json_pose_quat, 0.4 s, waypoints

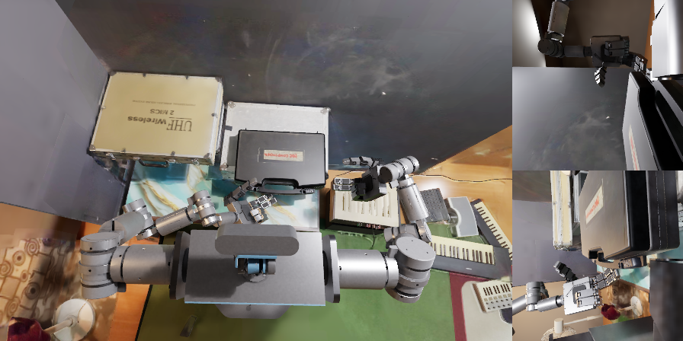R 404 -384 311, 18 98 7, 70 -18 69, 119, tips -103 -17 160, -179 -143 143, -158 -168 144, -51 -80 43, -35 -101 42. L 309 -30 309, 51 -71 48, -36 -68 -64, 162, tips -105 8 160, -199 182 117, -177 206 118, -47 84 41, -28 103 41. Camera -13 3 1482, 34 0 -94, 2 -100 1
{"right": {"position": [0.404, -0.384, 0.311], "rotation": [0.227, -0.324, -0.600, -0.695], "gripper": 0.119, "thumb": [-0.103, -0.017, 0.160], "index": [-0.179, -0.143, 0.143], "middle": [-0.158, -0.168, 0.144], "ring": [-0.051, -0.080, 0.043], "little": [-0.035, -0.101, 0.042]}, "left": {"position": [0.309, -0.030, 0.309], "rotation": [0.060, 0.324, -0.393, 0.858], "gripper": 0.162, "thumb": [-0.105, 0.008, 0.160], "index": [-0.199, 0.182, 0.117], "middle": [-0.177, 0.206, 0.118], "ring": [-0.047, 0.084, 0.041], "little": [-0.028, 0.103, 0.041]}}

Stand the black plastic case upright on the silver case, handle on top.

{"right": {"position": [0.406, -0.383, 0.310], "rotation": [0.229, -0.324, -0.601, -0.694], "middle": [-0.158, -0.167, 0.144], "little": [-0.035, -0.101, 0.040]}, "left": {"position": [0.320, -0.031, 0.316], "rotation": [0.059, 0.326, -0.393, 0.858], "index": [-0.201, 0.184, 0.114], "little": [-0.028, 0.104, 0.041]}}
